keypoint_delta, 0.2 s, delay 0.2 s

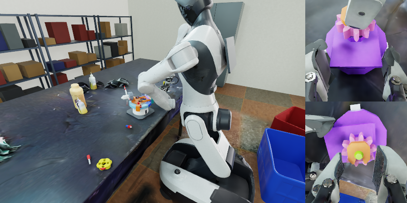R 111 597 1310, -27 96 3, 6 -2 100, 39. L 110 641 1273, -4 25 97, 100 0 4, 65. Camera 684, 0 47 88, 100 0 0

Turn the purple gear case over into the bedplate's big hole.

R511458500500499495500499504 L500490500459501498541501501
